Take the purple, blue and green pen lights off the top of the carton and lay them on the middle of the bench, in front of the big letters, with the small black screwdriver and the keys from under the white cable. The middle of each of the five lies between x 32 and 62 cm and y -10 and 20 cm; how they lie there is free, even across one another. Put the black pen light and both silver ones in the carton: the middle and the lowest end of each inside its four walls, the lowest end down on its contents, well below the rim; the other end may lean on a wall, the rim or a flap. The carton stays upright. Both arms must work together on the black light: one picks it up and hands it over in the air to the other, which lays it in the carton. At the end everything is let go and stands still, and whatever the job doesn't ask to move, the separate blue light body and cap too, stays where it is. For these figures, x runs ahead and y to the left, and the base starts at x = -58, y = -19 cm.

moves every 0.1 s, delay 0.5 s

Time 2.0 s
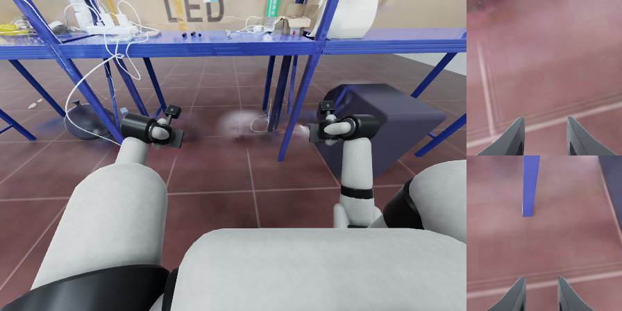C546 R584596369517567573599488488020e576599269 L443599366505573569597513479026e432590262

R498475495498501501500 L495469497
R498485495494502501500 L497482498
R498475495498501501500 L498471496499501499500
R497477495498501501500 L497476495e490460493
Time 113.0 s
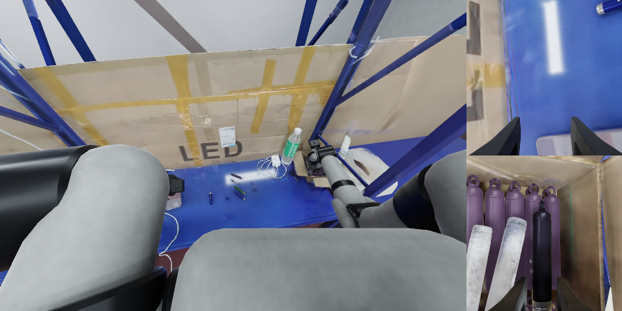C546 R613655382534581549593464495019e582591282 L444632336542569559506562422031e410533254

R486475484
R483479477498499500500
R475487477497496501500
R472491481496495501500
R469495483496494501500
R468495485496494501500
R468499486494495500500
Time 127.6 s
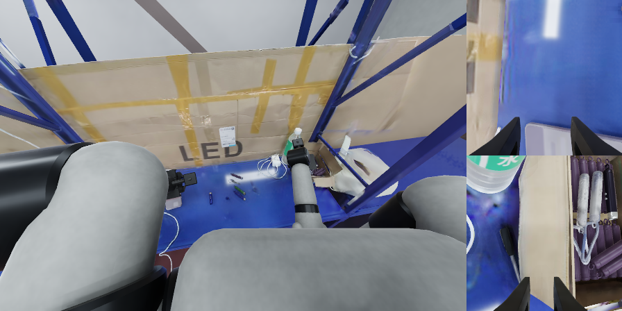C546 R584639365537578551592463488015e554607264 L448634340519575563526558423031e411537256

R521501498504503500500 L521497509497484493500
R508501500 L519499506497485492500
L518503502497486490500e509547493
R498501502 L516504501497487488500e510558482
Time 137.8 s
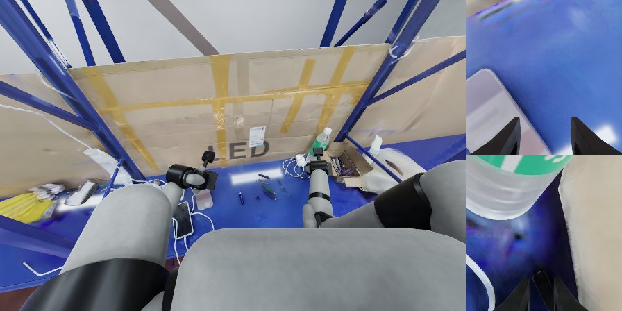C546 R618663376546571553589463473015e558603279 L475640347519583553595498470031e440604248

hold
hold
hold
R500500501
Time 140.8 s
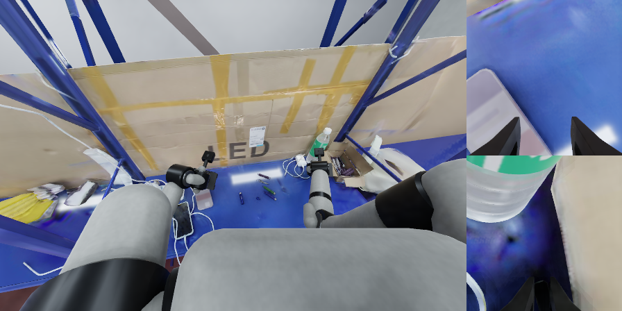C546 R618664376546571553589464472009e559602279 L475640347519583553595498470031e440604248

R498487485498496503500
R500489490
R502496495
R500500498
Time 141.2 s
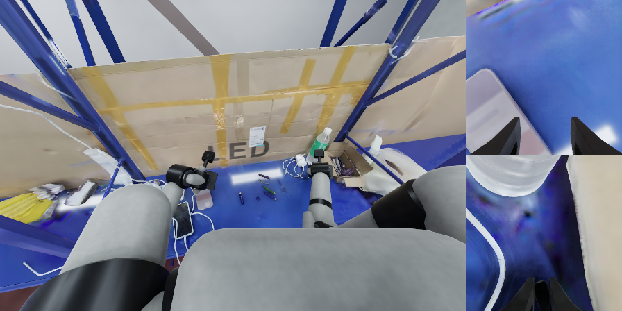C546 R615663372540574554591468475009e557606273 L475640347519583553595498470031e440604248

hold
hold
hold
hold
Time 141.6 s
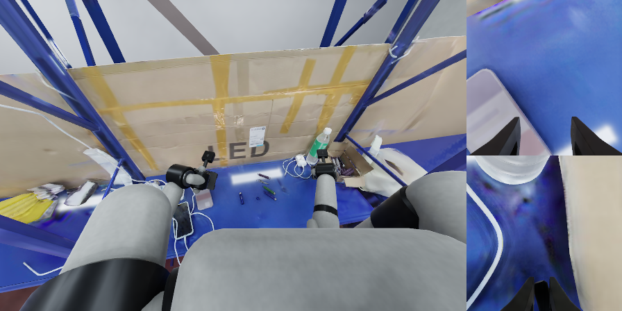C546 R614659368536576555593471479009e559609268 L475640347519583553595498470031e440604248

hold
hold
hold
hold
R489489496500500503500
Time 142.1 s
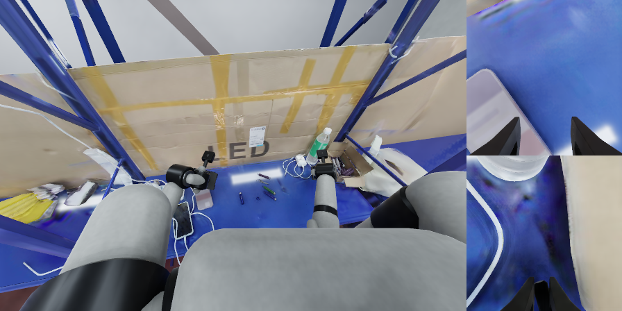C546 R614659368536576554593470480009e558609268 L475640347519583553595498470031e440604248

R479479492501500506500
R474473492503500507500
R475477489502500507500
R472482489501498508500
R470483490501497507500
R470484492501496506500
R469487493501495506500
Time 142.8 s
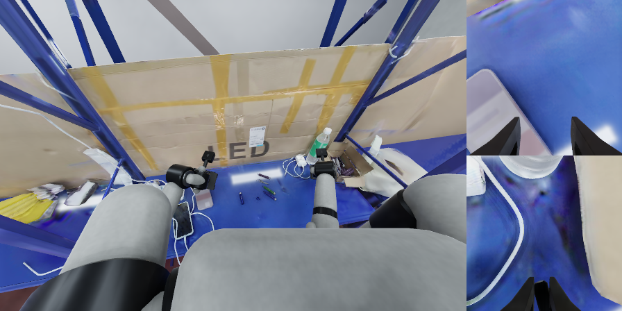C546 R609654365532577555595475480009e557610265 L475640347519583553595498470031e440604248

R468491494500494505500
R467492496500493505500
R466495498500492505500
R467496500500491504500
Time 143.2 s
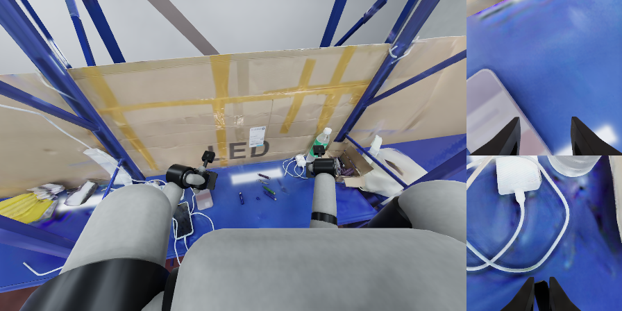C546 R596647362521579557598486483009e555612260 L475640347519583553595498470031e440604248

R463498501500490504500
R464497501500491504500
R465497501500491504500
R465497501500491504500
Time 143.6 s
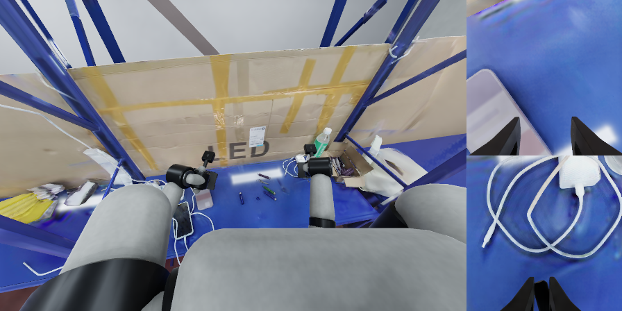C546 R582643360510581558599493492009e555613256 L475640347519583553595498470031e440604248

R464497502500491504500
R464497503500490505500
R464498501500490505500
R466498500500490503500
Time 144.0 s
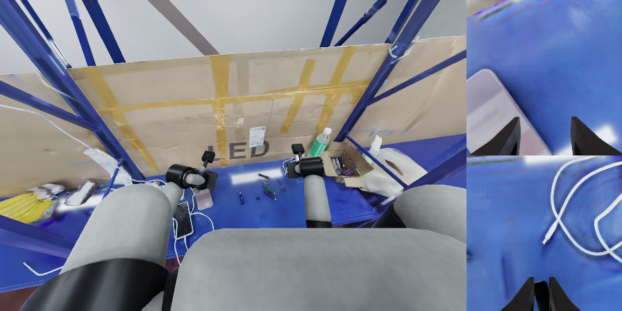C546 R567643360498581558600498506009e556613254 L475640347519583553595498470031e440604248

R464500501501489503500
R466503502502488502500
R467508503502487501500
R467511504502486501500
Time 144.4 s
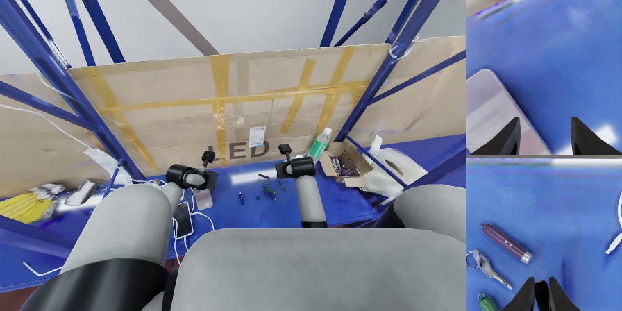C546 R552644360485581557598505519009e557613254 L475640347519583553595498470031e440604248

R470514506503486500500
R472515506504486499500
R474515506504487499500
R478513506503489500500
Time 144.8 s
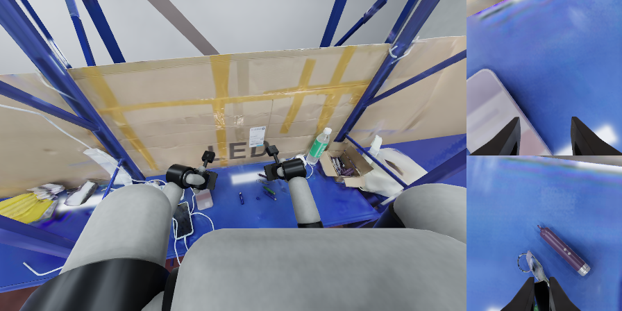C546 R540645359475581554594508532009e557612254 L475640347519583553595498470031e440604248

R483509506503491500500
R491502505502495500500
R494502506
R494504508
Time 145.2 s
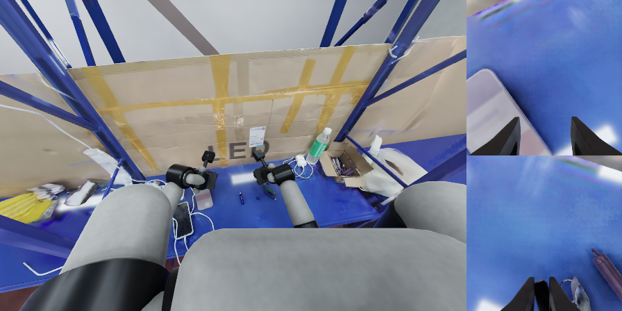C546 R526653360464579549585506552009e559612256 L475640347519583553595498470031e440604248

R494505507502499501500
R495501509
R497500508
R498499508
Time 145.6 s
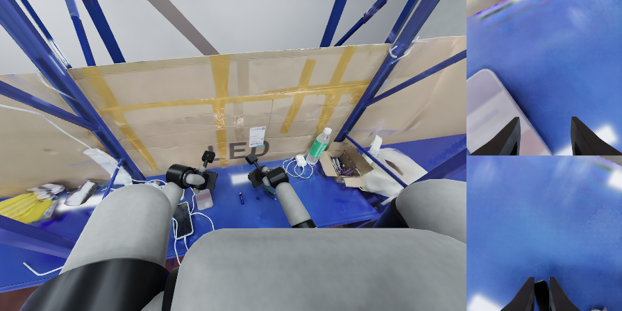C546 R520659361460579547580505560009e560611257 L475640347519583553595498470032e440604248

R498499509
R498500509
R498500508
R499499506501500500512
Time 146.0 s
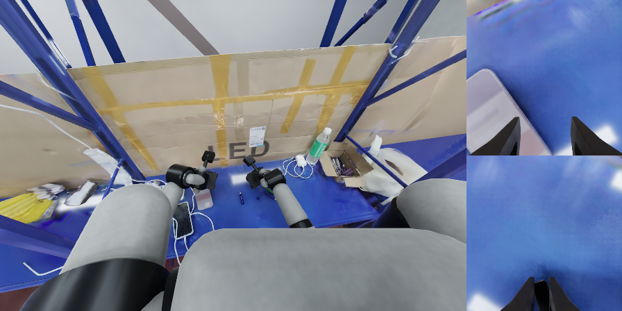C546 R518662362459579546578505562009e559611258 L475640347519583553595498470032e440604248

R500499504500500500512
R501498503501500500508
R501495505
R500495505
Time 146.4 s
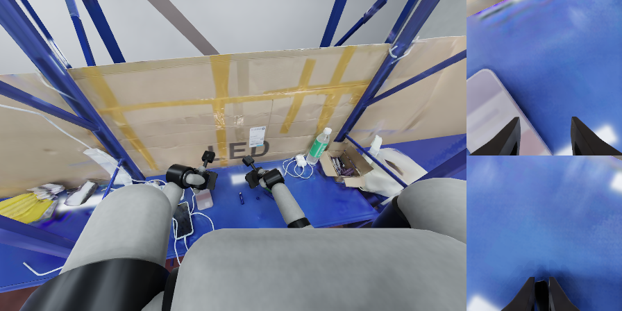C546 R517663363459578547578505562009e558611259 L475640347519583553595498470032e440604248

R500495505
R501496504
R501497502
R500498501
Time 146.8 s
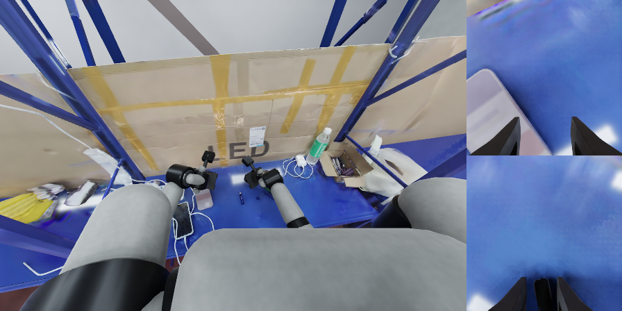C546 R517664363459579546578505562019e557611260 L475640347519583553595498470032e440604248

R500498501
hold
hold
hold
R503492496
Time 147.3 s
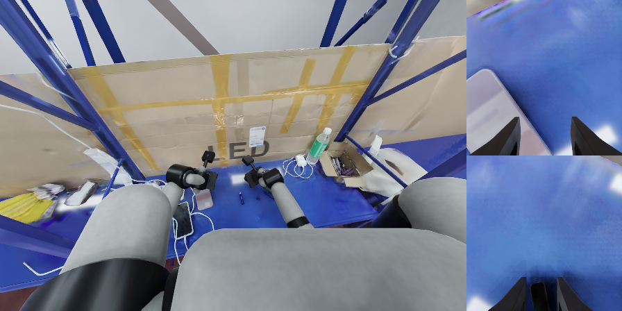C546 R517664364459578547578504562019e558611260 L475640347519583553595498470032e440604248

R507485492
R511472486502498504500
R511466479504495508500
R515464477505494509500
R516465478505494509500
R509472483504495508500
R505481487503496505500
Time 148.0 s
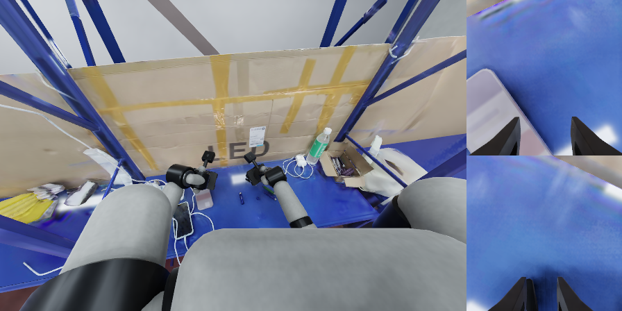C546 R519657365458576550578503562019e560611258 L475640347519583553595498470032e440604248

R501493491501497503500
R500499494
R498501496
R499501496
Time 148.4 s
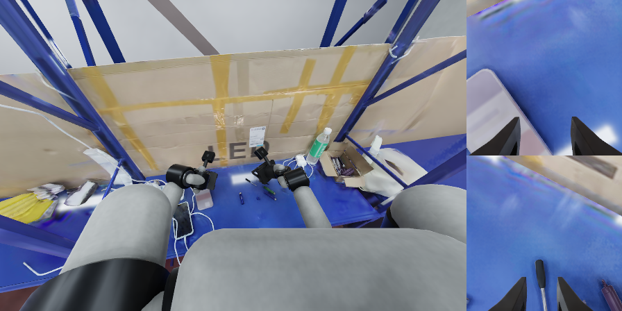C546 R525641358446565553573506568019e568612249 L475640347519583553595498470032e440604248

R499501496
R499500497
hold
hold
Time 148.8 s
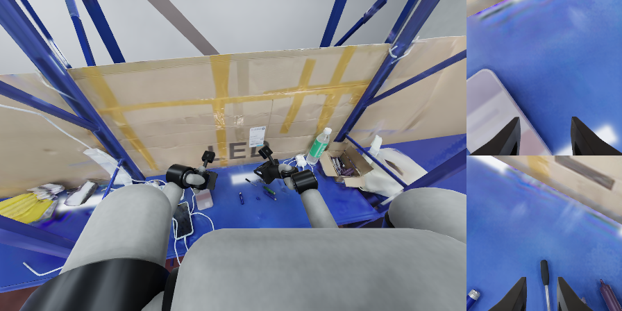C546 R526637356442562553571507570019e570612246 L475640347519583553595498470032e440604248

hold
hold
hold
hold
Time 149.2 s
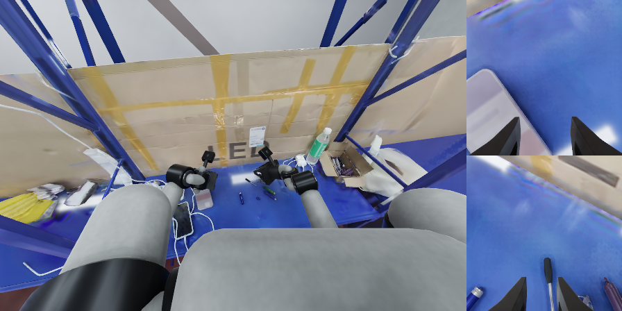C546 R525638355442562552571507570019e570612245 L475640347519583553595498470032e440604248

hold
hold
hold
hold
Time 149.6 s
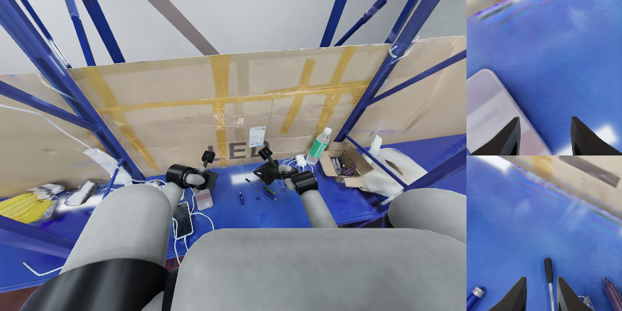C546 R525638355441562552571508570019e570612245 L475640347519583553595498470032e440604248

hold
hold
hold
hold
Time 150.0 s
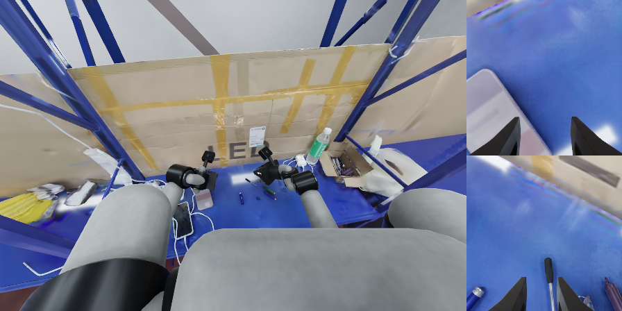C546 R525638355441562552571508570019e570612245 L475640347519583553595498470032e440604248

done
